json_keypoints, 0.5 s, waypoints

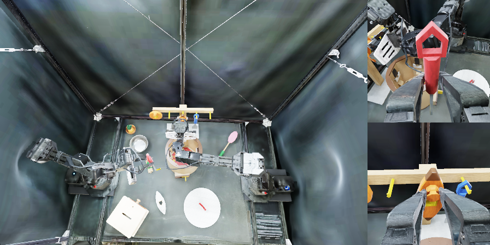R 264 -6 321, 97 -4 -23, -3 -100 6, 17. L 20 124 406, 31 -89 -33, -95 -32 -1, 16. Camera -204 -17 1252, 44 0 -90, 3 -100 1
{"right": {"points": [147.1, -1.1, 348.9, 264.3, 12.0, 320.3, 263.3, -24.5, 322.6]}, "left": {"points": [-16.9, 231.2, 444.8, 3.0, 118.1, 405.6, 37.3, 129.8, 405.9]}}

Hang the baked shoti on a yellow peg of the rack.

{"right": {"points": [159.8, -0.8, 348.9, 276.5, 3.5, 319.7, 275.9, -16.4, 321.4]}, "left": {"points": [-16.9, 231.3, 444.7, 10.7, 120.8, 405.7, 29.6, 127.2, 405.8]}}
